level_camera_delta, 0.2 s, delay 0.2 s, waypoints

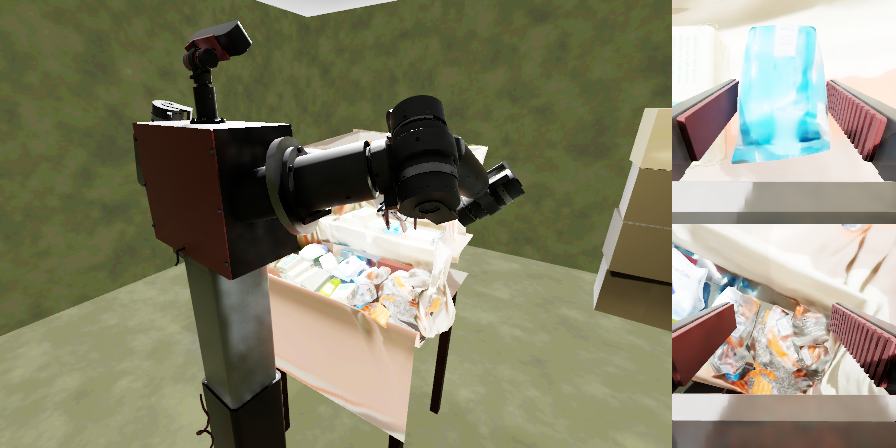R 220 384 1018, 17 96 22, 96 -11 -27, 79. L 250 473 1251, 40 84 37, 70 -3 -71, 71. Camera 506, 0 34 94, 100 0 0

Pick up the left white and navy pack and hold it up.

R500500500500500500501 L500501501501500499511
